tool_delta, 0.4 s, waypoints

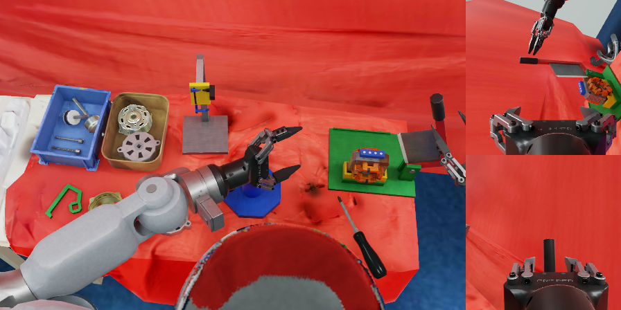R 395 813 492, -43 -13 90, 86 -35 36, 51. L 133 880 476, 90 8 44, 6 95 -30, 102. Camera 1107, 0 89 46, 100 0 0

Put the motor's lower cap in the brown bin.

R500500500500500500499 L468525430484482469500
